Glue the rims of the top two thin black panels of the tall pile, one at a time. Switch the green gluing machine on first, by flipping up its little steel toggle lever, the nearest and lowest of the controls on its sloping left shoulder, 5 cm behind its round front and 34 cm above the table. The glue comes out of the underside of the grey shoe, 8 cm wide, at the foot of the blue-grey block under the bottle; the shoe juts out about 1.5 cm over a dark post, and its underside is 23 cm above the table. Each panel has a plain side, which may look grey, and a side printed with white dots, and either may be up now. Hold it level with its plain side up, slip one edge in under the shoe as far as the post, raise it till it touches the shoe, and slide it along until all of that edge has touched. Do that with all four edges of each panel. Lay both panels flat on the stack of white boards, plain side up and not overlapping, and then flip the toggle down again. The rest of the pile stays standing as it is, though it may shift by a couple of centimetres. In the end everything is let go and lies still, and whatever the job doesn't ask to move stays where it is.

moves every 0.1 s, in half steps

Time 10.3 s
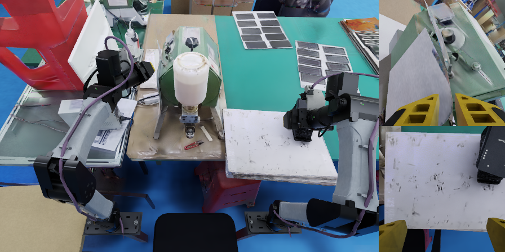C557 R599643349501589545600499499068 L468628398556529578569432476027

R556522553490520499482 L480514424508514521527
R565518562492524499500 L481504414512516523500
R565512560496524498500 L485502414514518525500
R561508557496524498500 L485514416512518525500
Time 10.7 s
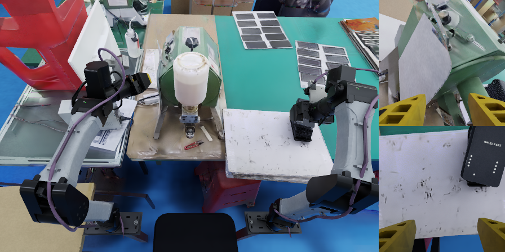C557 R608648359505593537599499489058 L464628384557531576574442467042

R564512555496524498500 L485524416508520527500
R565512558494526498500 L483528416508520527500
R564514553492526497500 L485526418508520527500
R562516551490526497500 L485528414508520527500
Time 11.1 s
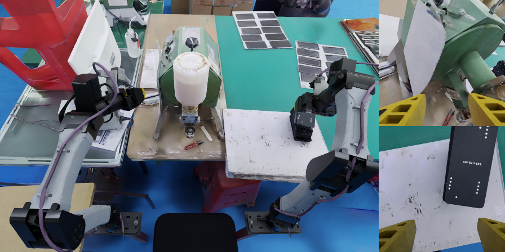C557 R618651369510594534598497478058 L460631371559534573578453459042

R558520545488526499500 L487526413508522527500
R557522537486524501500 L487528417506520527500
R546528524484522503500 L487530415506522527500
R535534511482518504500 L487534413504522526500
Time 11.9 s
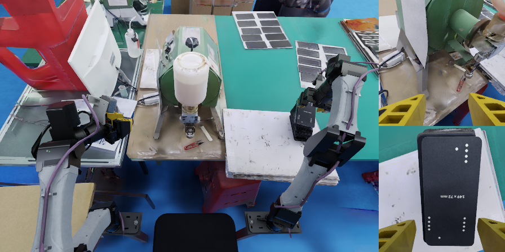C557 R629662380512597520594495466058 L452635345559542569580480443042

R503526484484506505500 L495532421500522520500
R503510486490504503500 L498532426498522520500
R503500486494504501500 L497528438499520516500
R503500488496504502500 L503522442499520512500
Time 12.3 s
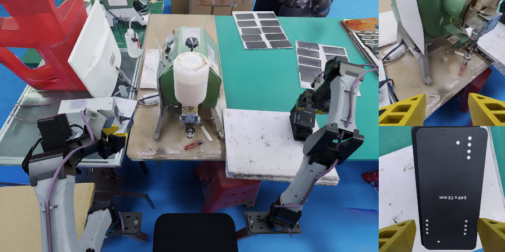C557 R629664379511598516594495466058 L450639335559547566578490438042

R503500488496504500500 L504514446501518510500
R503500488496504502500 L504508450501516508500
R503500488496504502500 L509500463502514504500
R501500492 L509496467502514502500
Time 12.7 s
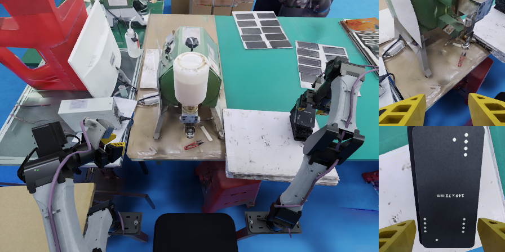C557 R630664378511598515593495464058 L448641329558550564575496435042

L510494471502512502500
L506496472500510500500
L508496473500510500500
L506494474500510500500
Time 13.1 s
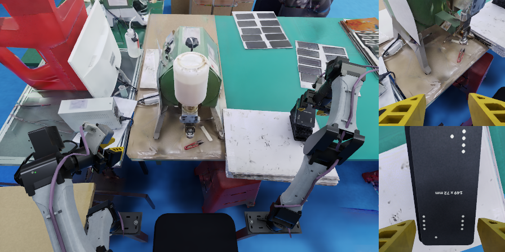C557 R630664378511598515593495463058 L448642326558551564574499433042

L508494475500510500500
L510494479500510498500
L511494485498508496500
L511492491499508494500
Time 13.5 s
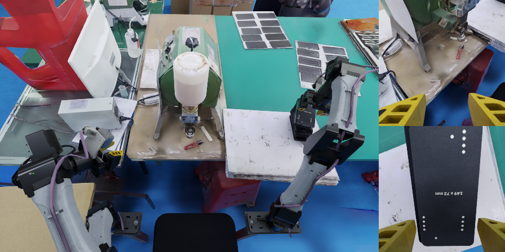C557 R630664378511598514593495463058 L448643323558552563572502431042

L510490495497506492500
L508490497497504492500
L508490497497502492500
L508492497499502494500
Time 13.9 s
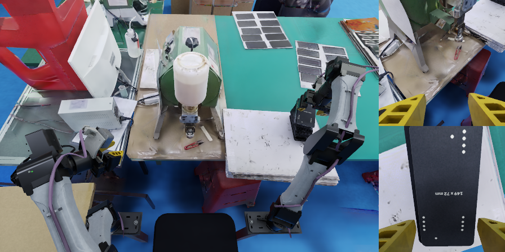C557 R630664378511598514593495463058 L448642323560552561571501430042

L506494497
L504496498
hold
hold
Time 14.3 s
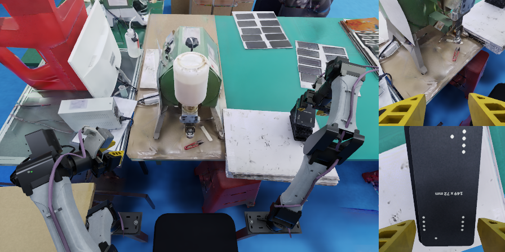C557 R630664378511598514593495463058 L449641323561551561571500430042

hold
hold
R500506498498500500500
R500512496496500500500
R500516494494500501500
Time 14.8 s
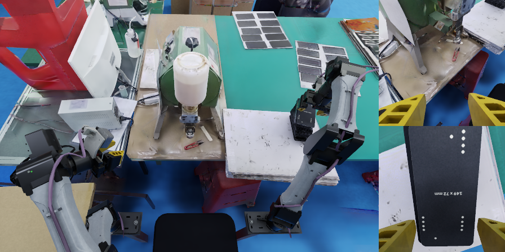C557 R630664378511598514593495463058 L449641323561551561571499430042

R499520492492500501500
R499526492492500501500
R497526492492500503500
R500524494494502501500
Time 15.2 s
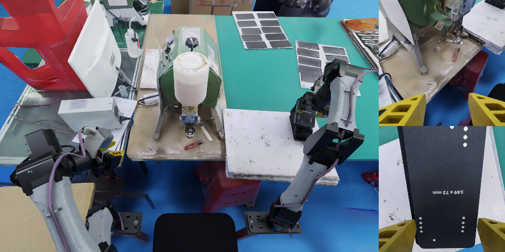C557 R630667377510599511593494463058 L449641323561551561571499430042

R502520500
R500524500
R500522500
R502518500
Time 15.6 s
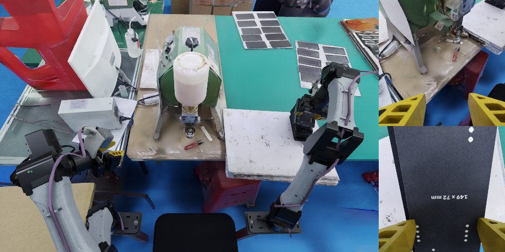C557 R630671376509599508593494463058 L449641323561551561571499430042

R502510502
R500500500500500500500
hold
hold
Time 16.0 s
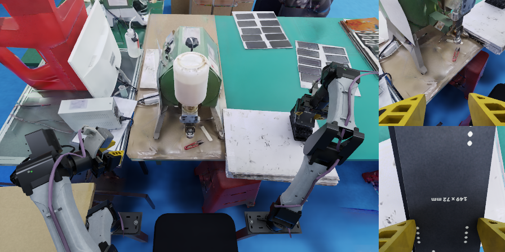C557 R630670377510599509593494463058 L449641323561551561571500430042

hold
R500504496
R500506498
R500506498
R498506498
R500506498
R500506498
R500506498
R498506498
R498506498
R498504496
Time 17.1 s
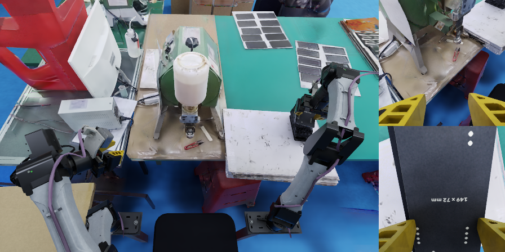C557 R630671377510599509593494463058 L449641323561551561571500430042

R498504496
R498496496
R498488496500500500500
R498488498
R498488498
R498488498
R500488498
R500488498
R500488498
R500492500502500500530
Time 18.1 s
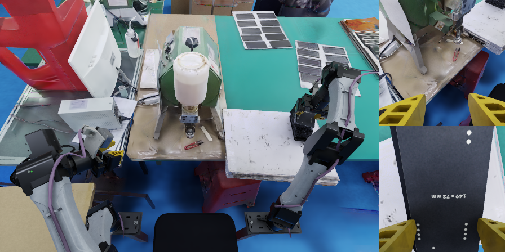C557 R630669376510599509593494463066 L449641323561551561571500430042

R500496502502500500530
R500498502500500500515
hold
hold
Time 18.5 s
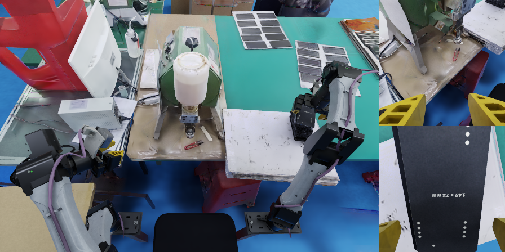C557 R630669377510599510593494463088 L449641323561551561571500430042

hold
R500506500
R502510500
R502512500
R500514500
R500512502
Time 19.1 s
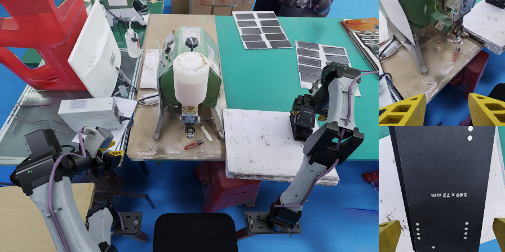C557 R630670376509599508593494463088 L449641323561551561571500430042

R500510502
R502506502
R502504502
R502496504
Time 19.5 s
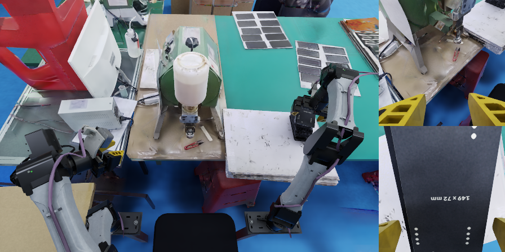C557 R630672376509599507593494463088 L449641323561551561571500430042

R500496502
R500496502
hold
R500494500
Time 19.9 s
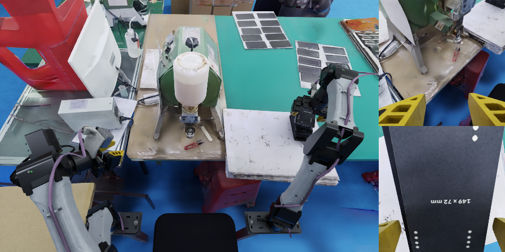C557 R630672376509599507593494463088 L449641323561551561571500430042

R500492500
R500490498
R500490498
R498490498
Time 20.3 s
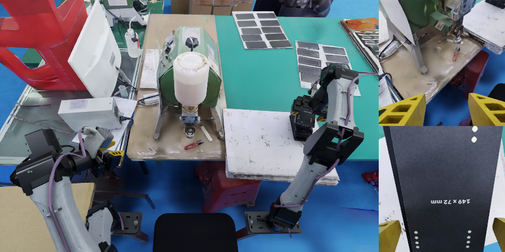C557 R630672376510599508593494463088 L449641323561551561571500430042

R498494500
hold
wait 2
R500502500498500498500
R500502500499500494500
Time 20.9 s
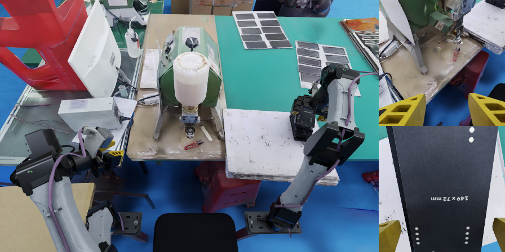C557 R630671376510599509593494463088 L449641323561551561571500430042

hold
hold
hold
R498496502
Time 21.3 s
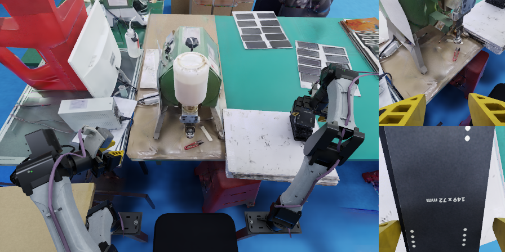C557 R631672376512599508593492463088 L449641323561551561571500430042

R498496502
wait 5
R500498500
hold
hold
hold
hold
R498496500
R500496500
R500496502
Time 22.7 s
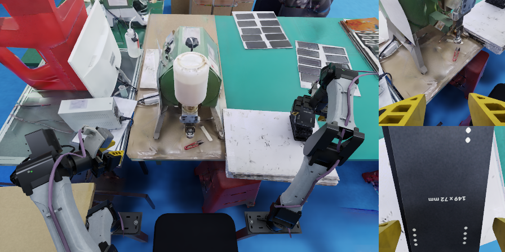C557 R630671376513599509592491463088 L449641323561551561571500430042

R500496502
hold
hold
hold
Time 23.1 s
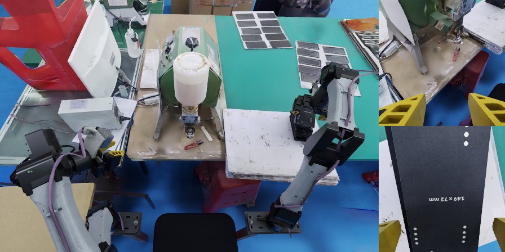C557 R630670377513599509592491463088 L449641323561551561571500430042

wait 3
R500506500
R500510500
R500510500
R500510500
R500508498
R500508498
R500508498
R500508498
